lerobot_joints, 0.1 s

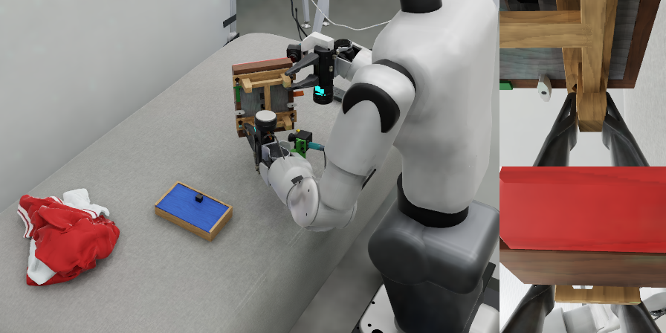R joints -6 -3 -6 -19 97 -21 73, 245 -55 201, 34 94 2, -8 5 -100, 28. L joints -20 15 -45 11 70 7 4, 296 4 98, 79 -60 -11, -10 6 -99, 14. Camera -232 934 895, 38 -67 -64, -87 -50 1
{"right_j1.pos": -6.5, "right_j2.pos": -2.6, "right_j3.pos": -6.2, "right_j4.pos": -18.7, "right_j5.pos": 96.6, "right_j6.pos": -20.5, "right_j7.pos": 72.8, "right_grip.pos": 68, "left_j1.pos": -19.9, "left_j2.pos": 14.6, "left_j3.pos": -44.7, "left_j4.pos": 10.9, "left_j5.pos": 70.5, "left_j6.pos": 6.8, "left_j7.pos": 3.9, "left_grip.pos": 33}

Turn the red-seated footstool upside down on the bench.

{"right_j1.pos": -6.4, "right_j2.pos": -2.8, "right_j3.pos": -6.3, "right_j4.pos": -18.5, "right_j5.pos": 96.5, "right_j6.pos": -20.6, "right_j7.pos": 72.9, "right_grip.pos": 72, "left_j1.pos": -19.9, "left_j2.pos": 14.5, "left_j3.pos": -44.6, "left_j4.pos": 10.8, "left_j5.pos": 70.5, "left_j6.pos": 7.1, "left_j7.pos": 3.9, "left_grip.pos": 0}
